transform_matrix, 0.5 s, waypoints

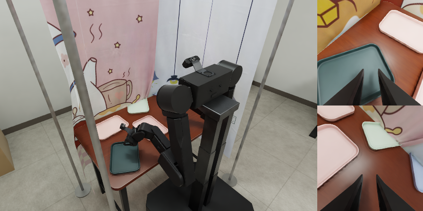R 375 -61 91, 67 27 -70, 61 -72 31, 29. L 257 328 74, 56 39 -73, 62 -78 6, 31. Camera -492 696 892, 64 -52 -56, -64 -77 0
right matrix: 0.421 0.615 0.667 0.375 0.635 -0.725 0.267 -0.061 0.648 0.311 -0.696 0.091; gripper: 0.029
left matrix: 0.545 0.623 0.562 0.257 0.487 -0.780 0.393 0.328 0.683 0.060 -0.728 0.074; gripper: 0.031

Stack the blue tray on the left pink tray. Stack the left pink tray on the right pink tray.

right matrix: 0.536 0.492 0.686 0.533 0.550 -0.820 0.158 -0.190 0.640 0.292 -0.711 0.070; gripper: 0.031
left matrix: 0.745 0.251 0.618 0.436 0.057 -0.947 0.315 0.226 0.664 -0.199 -0.720 0.066; gripper: 0.032
